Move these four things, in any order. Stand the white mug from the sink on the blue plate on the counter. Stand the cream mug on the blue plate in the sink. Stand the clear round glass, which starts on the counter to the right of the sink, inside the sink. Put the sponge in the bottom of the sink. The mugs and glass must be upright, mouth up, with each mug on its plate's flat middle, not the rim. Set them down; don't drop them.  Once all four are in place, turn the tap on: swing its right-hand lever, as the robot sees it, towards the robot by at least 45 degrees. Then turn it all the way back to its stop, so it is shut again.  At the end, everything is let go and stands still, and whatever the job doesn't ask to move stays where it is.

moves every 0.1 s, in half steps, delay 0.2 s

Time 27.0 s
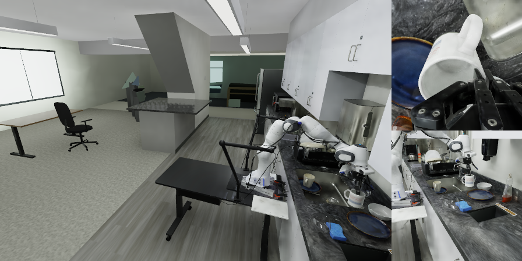C518 R786716537513598488572499569007e694614621

R505522391
R505532394
R507540403
R507542415
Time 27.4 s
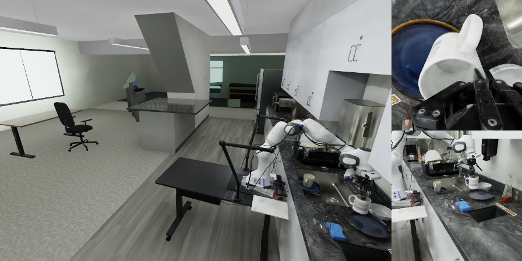C518 R784717523513598488572499569007e696619614

R509542427
R510534444
R512534458
R511534470
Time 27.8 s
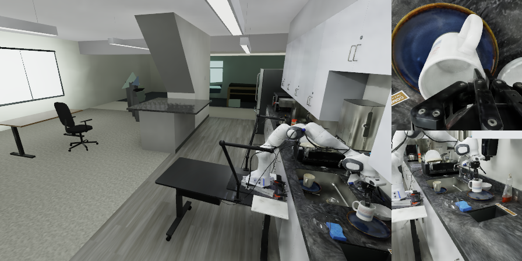C518 R784721514513598488572499569007e699624609

R510534478
R509534479
R508534478
R508532478
